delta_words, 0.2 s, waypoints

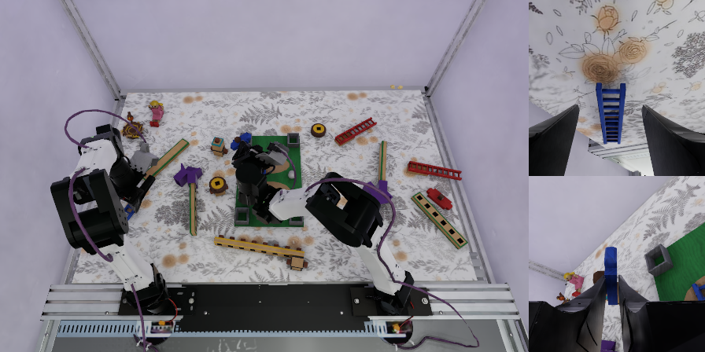R -66 803 583, 5 0 100, 68 74 -3, 11. L -413 895 439, -1 100 1, 89 1 -46, 65. Camera 944, -1 86 51, 100 1 0

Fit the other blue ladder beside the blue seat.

R right 0 tipaway 0 close 11 L left 1 down 27 near 2 tipaway 1 open 1
